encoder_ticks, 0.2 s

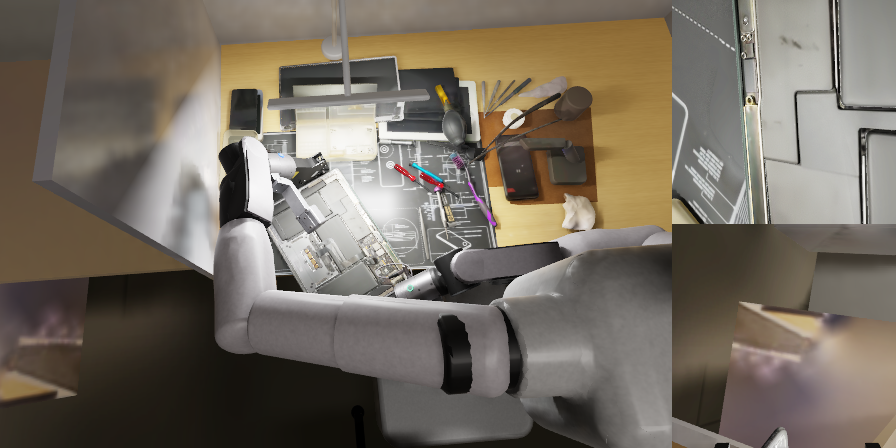R joints 27 -4 -93 -81 -64 -18 23, 50 340 32, -28 83 -48, -14 46 87, 70. L joints -24 61 41 -62 70 -62 6, 420 357 10, 29 -59 -75, -32 68 -66, 0. Camera 12 361 899, 29 -2 -96, -8 -100 0
2351,2007,988,1123,1316,1838,2305,70,1770,2747,2512,1338,2850,1347,2114,0

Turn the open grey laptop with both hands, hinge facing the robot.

2341,2003,992,1139,1297,1860,2274,70,1746,2737,2533,1345,2888,1326,2148,0
